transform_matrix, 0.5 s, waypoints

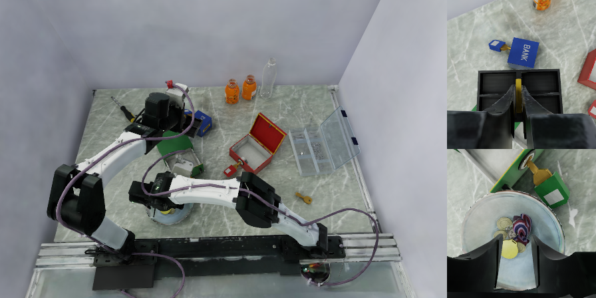R 179 151 69, 59 -7 -80, -32 -94 -15, 38. L 421 124 191, 79 -35 -50, -41 -91 -1, 7. Camera -175 -1 952, 52 -2 -85, -3 -100 0
right matrix: 0.741 -0.319 0.591 0.179 -0.345 -0.936 -0.073 0.151 0.577 -0.150 -0.803 0.069; gripper: 0.038
left matrix: 0.451 -0.405 0.795 0.421 -0.205 -0.914 -0.350 0.124 0.868 -0.006 -0.496 0.191; gripper: 0.007

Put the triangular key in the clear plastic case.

right matrix: 0.857 0.152 0.493 0.182 0.113 -0.988 0.109 -0.005 0.503 -0.037 -0.863 0.150; gripper: 0.025
left matrix: 0.449 -0.421 0.788 0.419 -0.222 -0.907 -0.358 0.114 0.866 -0.015 -0.501 0.188; gripper: 0.000
